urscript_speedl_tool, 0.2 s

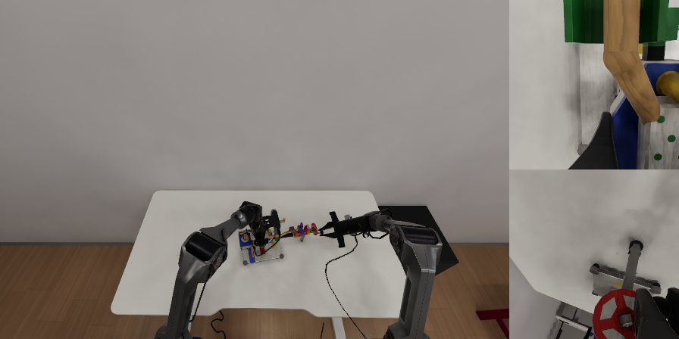R 278 919 454, -69 70 15, 15 35 -93, 15. L 16 901 428, 16 99 4, 16 1 -99, 64. Camera 1019, -1 75 67, 100 2 0

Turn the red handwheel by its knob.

speedl(in_tool([-0.023, 0.000, -0.023, 0.00, 0.00, 0.00]), a=5) # right
rq_move(225) # right
speedl(in_tool([0.000, 0.000, 0.000, 0.00, 0.00, 0.01]), a=5) # left
rq_move(198) # left
